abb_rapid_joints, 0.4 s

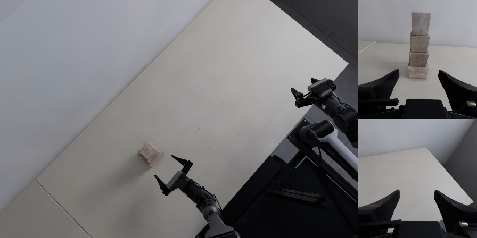R joints -16 27 -24 -6 41 5, 174 -370 221, 73 -27 -63, -33 -94 2, 83. L joints -29 95 -18 -40 -52 12, 342 237 128, 92 7 -39, 8 -100 1, 98. Camera 297 211 1321, 12 -13 -98, -71 -70 0
T_ROB_R: MoveAbsJ [-15.9,26.9,-23.8,-6.1,41.5,5.0], vmax, fine, tool0;
T_ROB_R: g_MoveTo 82.8;
T_ROB_L: MoveAbsJ [-29.5,95.1,-18.0,-40.2,-52.1,12.0], vmax, fine, tool0;
T_ROB_L: g_MoveTo 98.4;

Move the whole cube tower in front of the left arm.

T_ROB_R: g_MoveTo 84.2;
T_ROB_L: MoveAbsJ [-30.5,94.7,-17.7,-42.3,-51.0,13.8], vmax, fine, tool0;
T_ROB_L: g_MoveTo 99.4;
